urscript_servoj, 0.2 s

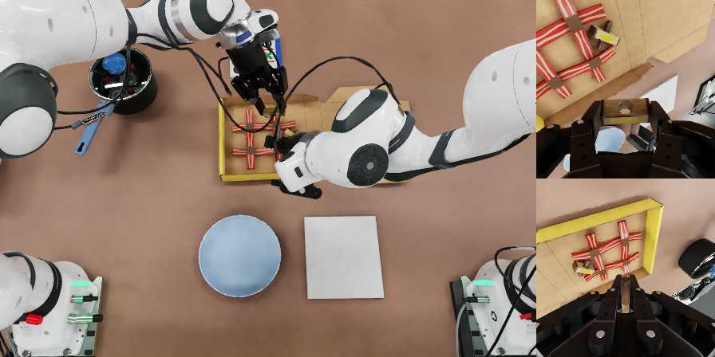R joints 24 13 33 -131 -93 163 -30, 316 5 162, 49 39 -78, 2 89 46, 12. L joints -34 32 -7 -96 -36 113 -4, 404 17 174, -48 -38 -79, -17 -84 51, 52. Camera -108 16 1032, 36 1 -93, 0 -100 -1
servoj([0.4112, 0.2323, 0.5816, -2.2928, -1.6278, 2.8525, -0.5241]) # right
rq_move(221) # right
servoj([-0.5971, 0.5508, -0.1211, -1.6678, -0.6330, 1.9664, -0.0677]) # left
rq_move(104) # left

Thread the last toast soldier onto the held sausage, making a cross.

servoj([0.4095, 0.2414, 0.5789, -2.2776, -1.6356, 2.8646, -0.5682]) # right
rq_move(255) # right
servoj([-0.5936, 0.5495, -0.1237, -1.6693, -0.6648, 1.9746, -0.0602]) # left
rq_move(222) # left
